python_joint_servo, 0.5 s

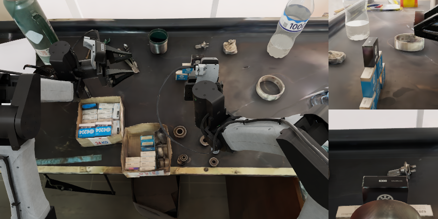R joints 39 109 50 46 37 8, 446 -85 143, 98 1 -18, 1 -100 0, 37. L joints -1 129 72 59 79 0, 471 135 150, 17 -99 0, -99 -17 -2, 66. Camera -3 0 708, 49 3 -87, 2 -100 -3
right.servo_j([0.672, 1.905, 0.881, 0.805, 0.651, 0.136])
right.gripper.move(0.037)
left.servo_j([-0.018, 2.252, 1.250, 1.023, 1.384, 0.002])
left.gripper.move(0.066)

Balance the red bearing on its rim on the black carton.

right.servo_j([0.625, 1.983, 1.006, 0.765, 0.625, 0.129])
right.gripper.move(0.033)
